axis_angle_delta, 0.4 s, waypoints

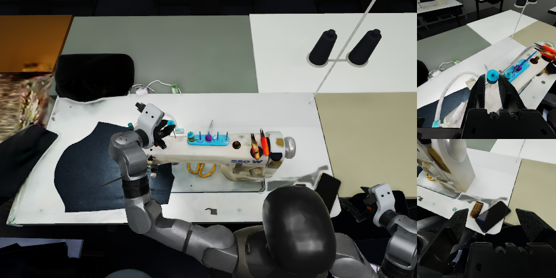R 162 -278 184, 72 32 -61, 37 -93 -5, 82. L 337 270 311, 66 -54 -53, -63 -78 2, 20. Camera -24 157 937, 45 0 -90, 0 -100 0

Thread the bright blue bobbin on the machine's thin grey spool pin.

right position: 0.0 0.0 0.0
left position: 0.0 -0.2 -0.5; rotation: -0.08 -0.85 -0.52 1.1; gripper: 0.0
